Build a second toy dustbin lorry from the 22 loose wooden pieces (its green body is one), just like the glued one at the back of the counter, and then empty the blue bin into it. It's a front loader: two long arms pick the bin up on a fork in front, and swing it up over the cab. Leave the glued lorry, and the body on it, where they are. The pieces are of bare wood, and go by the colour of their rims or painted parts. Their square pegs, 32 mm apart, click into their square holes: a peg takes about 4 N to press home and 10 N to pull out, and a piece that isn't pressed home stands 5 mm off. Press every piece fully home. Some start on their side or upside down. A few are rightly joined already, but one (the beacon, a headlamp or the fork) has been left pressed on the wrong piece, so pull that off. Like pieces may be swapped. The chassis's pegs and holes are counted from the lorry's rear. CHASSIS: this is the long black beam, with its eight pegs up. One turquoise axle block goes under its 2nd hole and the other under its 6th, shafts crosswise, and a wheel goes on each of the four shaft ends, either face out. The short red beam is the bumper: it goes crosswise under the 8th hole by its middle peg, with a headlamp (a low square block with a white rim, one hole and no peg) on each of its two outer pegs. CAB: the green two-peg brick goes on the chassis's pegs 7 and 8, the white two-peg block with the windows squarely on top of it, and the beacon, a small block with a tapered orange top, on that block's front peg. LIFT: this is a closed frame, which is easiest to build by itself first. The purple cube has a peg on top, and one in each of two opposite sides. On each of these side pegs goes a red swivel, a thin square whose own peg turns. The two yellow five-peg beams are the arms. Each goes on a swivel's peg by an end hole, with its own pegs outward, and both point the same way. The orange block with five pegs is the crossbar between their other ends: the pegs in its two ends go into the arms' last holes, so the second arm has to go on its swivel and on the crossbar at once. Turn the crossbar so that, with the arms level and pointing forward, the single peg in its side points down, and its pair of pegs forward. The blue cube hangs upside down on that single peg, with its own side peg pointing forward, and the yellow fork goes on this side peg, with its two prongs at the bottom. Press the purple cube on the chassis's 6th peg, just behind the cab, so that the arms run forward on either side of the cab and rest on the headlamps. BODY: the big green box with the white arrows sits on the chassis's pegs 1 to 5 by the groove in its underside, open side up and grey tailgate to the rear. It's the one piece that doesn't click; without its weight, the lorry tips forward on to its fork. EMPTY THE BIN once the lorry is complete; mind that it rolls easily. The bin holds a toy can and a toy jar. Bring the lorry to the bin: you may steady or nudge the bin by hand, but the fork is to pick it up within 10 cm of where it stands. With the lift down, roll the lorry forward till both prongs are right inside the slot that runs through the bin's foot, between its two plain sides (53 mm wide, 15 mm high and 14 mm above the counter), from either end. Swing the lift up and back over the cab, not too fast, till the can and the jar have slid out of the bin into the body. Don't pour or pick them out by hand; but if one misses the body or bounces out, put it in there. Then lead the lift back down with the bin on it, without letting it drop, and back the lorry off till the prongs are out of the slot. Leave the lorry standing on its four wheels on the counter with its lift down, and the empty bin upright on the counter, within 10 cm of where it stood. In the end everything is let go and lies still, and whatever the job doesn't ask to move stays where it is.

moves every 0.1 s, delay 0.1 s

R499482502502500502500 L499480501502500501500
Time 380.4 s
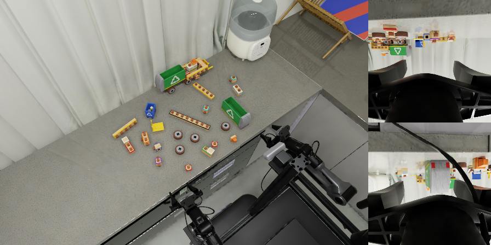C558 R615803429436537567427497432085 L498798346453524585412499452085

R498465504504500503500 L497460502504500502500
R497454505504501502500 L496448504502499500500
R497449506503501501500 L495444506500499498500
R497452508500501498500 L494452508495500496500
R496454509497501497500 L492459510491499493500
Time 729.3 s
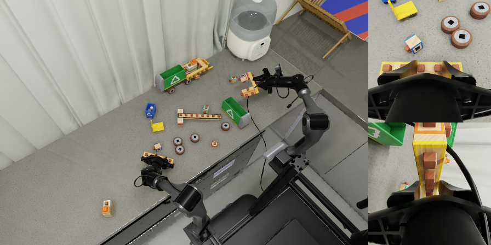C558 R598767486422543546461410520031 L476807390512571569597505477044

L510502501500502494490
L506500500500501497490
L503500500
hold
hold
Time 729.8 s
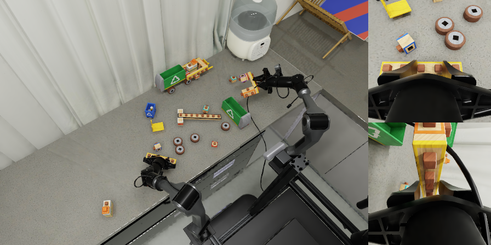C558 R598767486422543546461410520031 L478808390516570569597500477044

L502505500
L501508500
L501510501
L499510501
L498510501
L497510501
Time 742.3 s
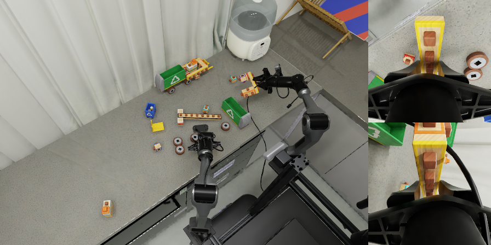C558 R598767486422543546462410520031 L531799399509596528401512492030

L528499511503511493490
L524499511504510493490
L521499510504509493490
L520499511504509493490
L519499511504508492490
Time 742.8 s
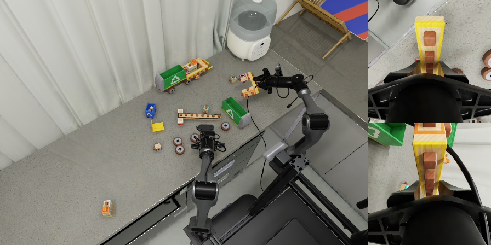C558 R598767486422543546462410520031 L536802399516596524401515507030

L519499511504508492490
L518499512504507493490
L515496512505504493490
L513494512505501494490
L512492511505499494490
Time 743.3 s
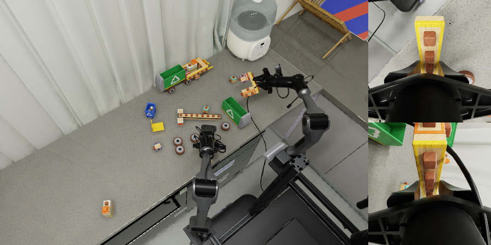C558 R598767486422543546462410520031 L538804399520596521403517515030

L512492511505499494490
L512492511505499494490
L512492511505499494490
L510493509504499495490
L507496506503500497490
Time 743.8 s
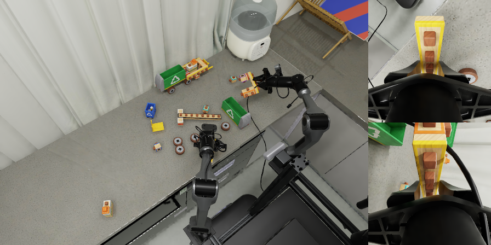C558 R598767486422543546462410520031 L540802402524594525403521515030

L504498503
L502499501
hold
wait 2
L500504500
L500507500
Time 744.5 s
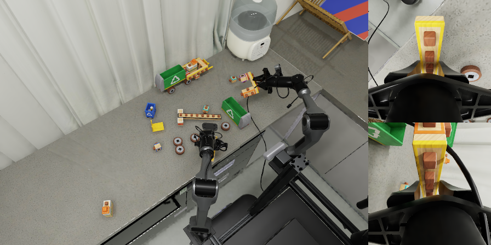C558 R598767486422543546462410520031 L541802403525593526403521515030

L500509500
L500511498
L500512497
L500512497
L499511497
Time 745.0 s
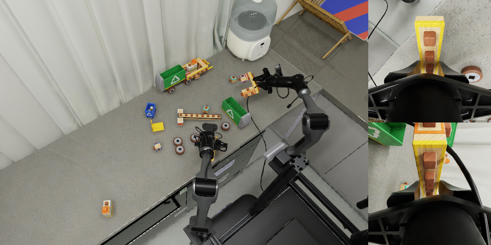C558 R598767486422543546462410520031 L541805403525593527404521516030

L499508497
L499506497
L499505497
L499504497
L499503497
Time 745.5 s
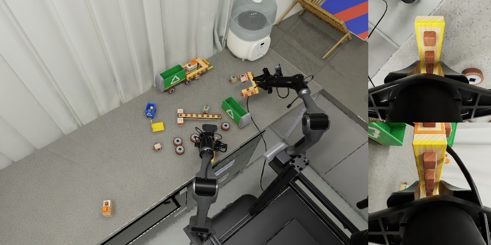C558 R598767486422543546462410520031 L541806403525593526404521516030

L499502498
hold
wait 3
L501500498
L502500496
L503500495
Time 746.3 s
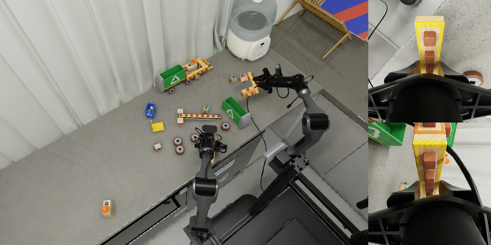C558 R598767486422543546462410520031 L541807402525593526403521515030

L505498494
L506498493
L506498493
L504498495
L502498497
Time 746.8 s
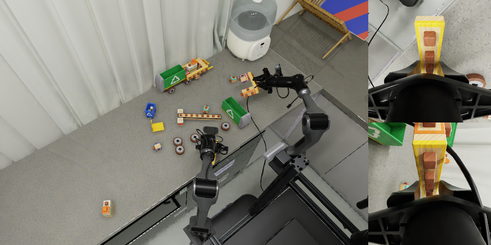C558 R598767486422543546462410520031 L543807400525594525404521516030

L502499498504499502490
L503501497508499505490
L503503498511499507490
L502503499512500508490
L501503500512500508490
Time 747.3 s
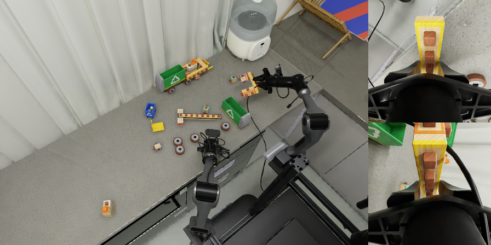C558 R598767486422543546462410520031 L544809398520592534403515517030

L501504500513500509490
L500504500513500509490
L500504501513500509490
L502502502509496506490
L504501503506493504490
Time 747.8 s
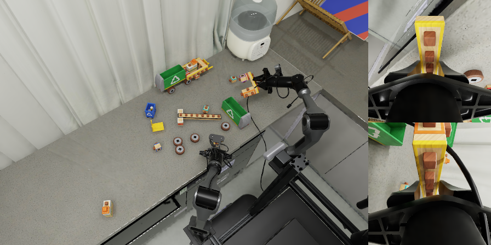C558 R598767486422543546462410520031 L545811397510588547401503516030

L499500505504499502490
L494500507503506502490
L491500509503512503490
L491500508502512503490
L494499507502509502490
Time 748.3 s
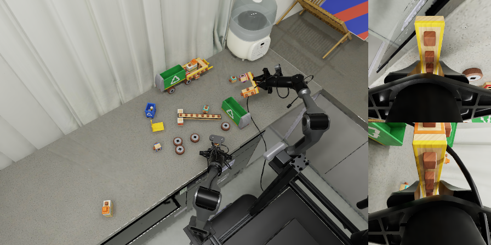C558 R598767486422543546462410520031 L544811398511587548402501520030

L498500505502501502490
L502501503501495501490
L503502503501494500490
L501503503501497501490
L499503504
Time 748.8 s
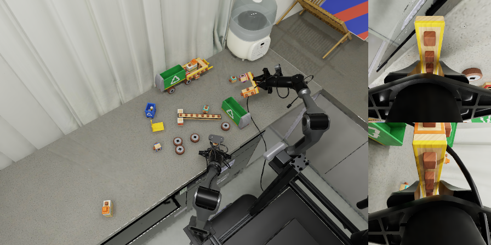C558 R598767486422543546462410520031 L544811398511587549401503516030

L499503504501501503490
L499502503501502503490
L499502503501502503490
L499503503501502503490
L500502503
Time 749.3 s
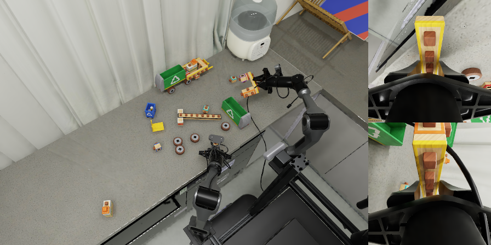C558 R598767486422543546462410520031 L544811398510587549402501518030

L500502502
hold
hold
hold
L499508494497497501490
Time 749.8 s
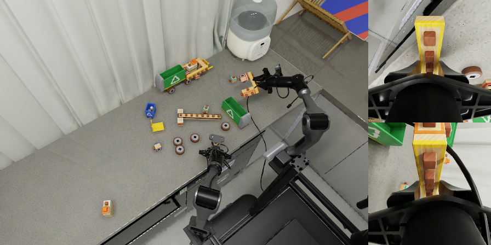C558 R598767486422543546462410520031 L544812399509586550402500518030

L497515489493494502490
L496518485491492502490
L494521481489492503490
L493516482487497504490
L491514483485502504490
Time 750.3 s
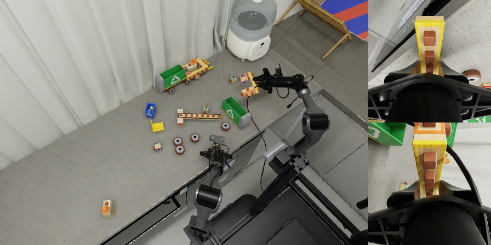C558 R598767486422543546462410520031 L545813399506587549401501512031

L489517483489506502490
L489521481494507498490
L489521481495507502490
L489520482495507508490
L492518482491500506490
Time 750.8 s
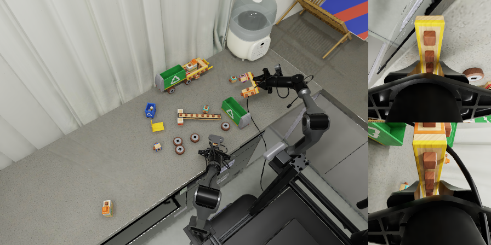C558 R598767486422543546462410520031 L543813399511586549403499522031

L494518481488495502490
L495517481488493501490
L496516482489492502490
L497510489494495501490
L498503496498499500490
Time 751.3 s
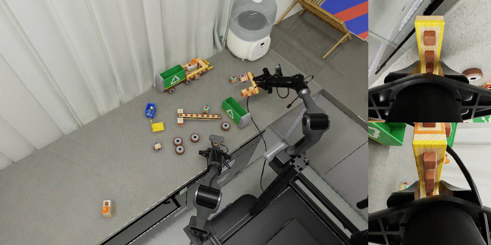C558 R598767486422543546462410520031 L544813399509587549401500517031

L499501499500500500490
L500500501501501500490
hold
hold
hold
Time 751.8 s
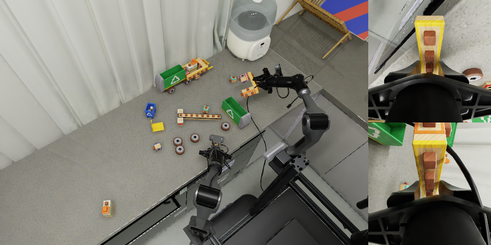C558 R598767486422543546462410520031 L544813399509587549402500518031

hold
hold
hold
hold
hold
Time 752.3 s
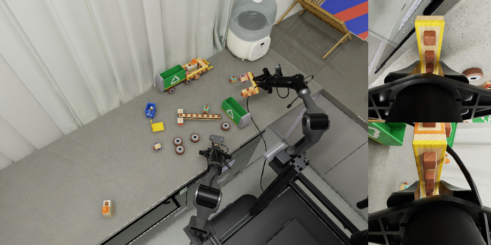C558 R598767486422543546462410520031 L544813399509586550402500518031

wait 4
R488499489494497504490 L499493499
R477498478489493507490 L499485499
R478498478489493507490 L499484499
R474497474490493507490 L499477500
R471496471490493506490 L501469503
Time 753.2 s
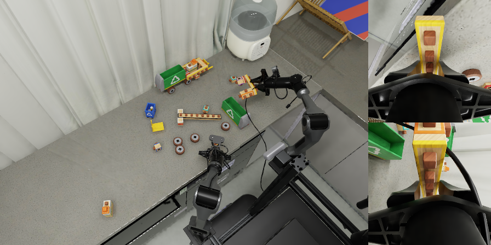C558 R592767481417543537466410527031 L543812397508588547402499519031

R467496467489493507490 L502463505503499499490
R476497473492494505490 L502469505503499498490
R476497472492494505490 L502468505503499498490
R473497469491494506490 L502464504503500499490
R468497464489494507490 L502458504503500499490
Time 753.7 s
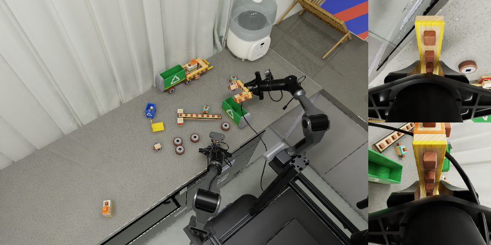C558 R582766472412541526469411535031 L543803398508588547402499518031

R466496462489493507490 L502466503503500499490
R467496463489493507490 L502477503503500499490
R467496465489494507490 L502485503503500499490
R468496466488494507490 L502487504503500499490
R470496467489494507490 L503487504503500499490
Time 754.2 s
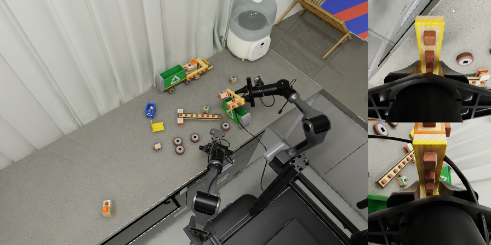C558 R566764456407535510473415545031 L543798398508588547402499518031

R474496470490495507490 L503487504503500499490
R478498475491495505490 L502489503503500499490
R482498479492496505490 L502493502
R486499482492496504490 L502497501
R488501485492496504490
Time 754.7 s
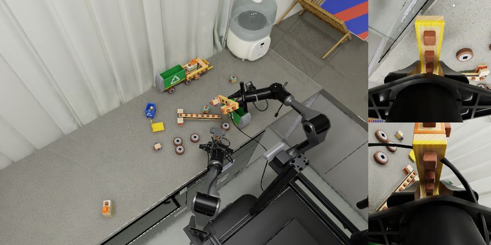C558 R559762448404529503476417551031 L543795399508587549402499518031

R490502487493496503490
R491503487493496503490
R492503487494496502490
R492503487494496502490
R492503487494495502490
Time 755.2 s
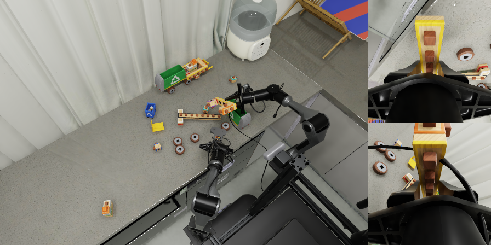C558 R555762446403526499478419555031 L544795399509587549402499518031

R494503488494496502490
R496503489495496501490
R498503490496496501490
R499503491496497501490
R499502491497497501490
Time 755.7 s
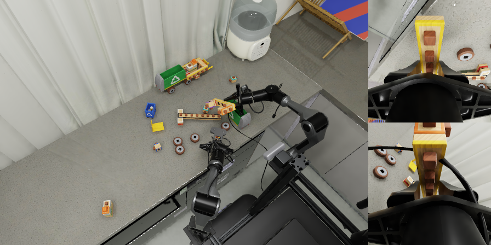C558 R554762445403525498479420557031 L544795399509587549402499518031

R499502491497496501490
R499502492498497500490
R499501494
R500501497
hold
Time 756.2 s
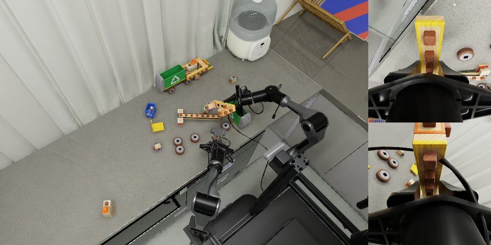C558 R554762443403524495477422558031 L544795399509587549402499518031

hold
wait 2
L499498501498495493490
L498496503497490487490
L496494505496486483490
L494494505495485482490
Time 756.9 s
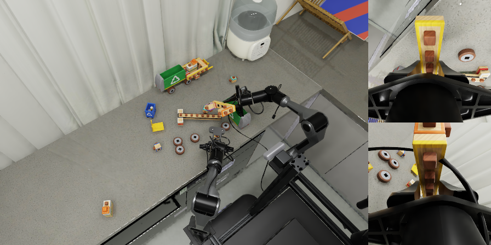C558 R554763443403524494477422558031 L544793400514586550401510510031

L493494506495485482490
L494494507495485481490
L494493508496485480490
L494492509496485479490
L494491509496485479490
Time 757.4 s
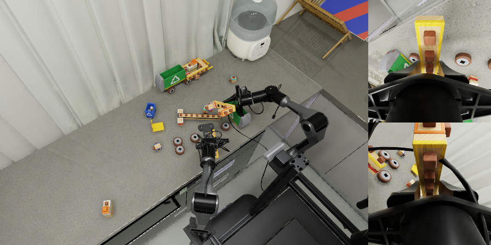C558 R554763443403524494477422558031 L540789403524583551407535487031

L495489509496486478490
L495489509497486478490
L495488510497486477490
L496487510497487476490
L496486510497488476490
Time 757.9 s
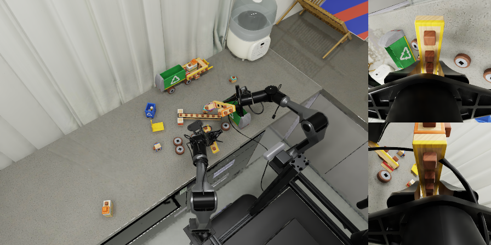C558 R554763443403524494477422558031 L536784408534576556424557468031

L497485510498488475490
L498484511498489475490
L498483511498489474490
L499482511499490473490
L499482510499491472490
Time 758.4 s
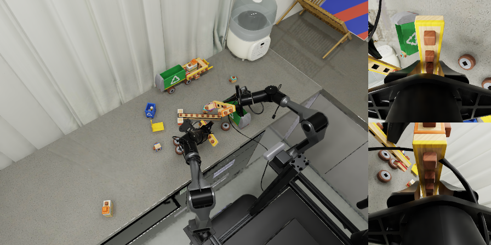C558 R554763443403524494477422558031 L532778413543565562450575456031

L500480510500491472490
L500479510500492471490
L500477510500493471490
L501477510501494470490
L502476509501494470490
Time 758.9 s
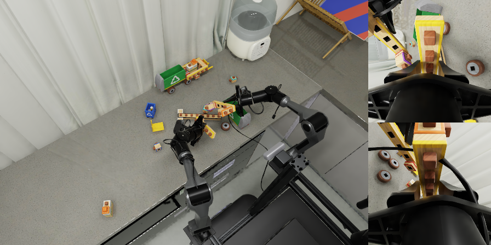C558 R554763443403524495477422558031 L527773419550551570482585451031

L502474509502495469490
L503475507502496469490
L503475506502497468490
L504476505502497468490
L506478502502498467490
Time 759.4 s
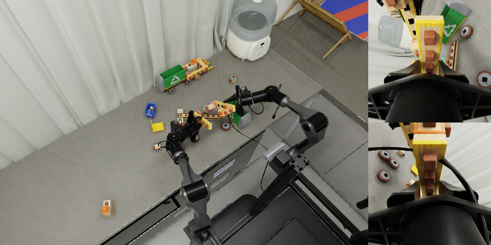C558 R554763443403524495477422558031 L524768424553533578515587453031

L507479500502499466490
L509481497502501474490
L510481495503503482490
L510481493504504487490
L511482492504505489490
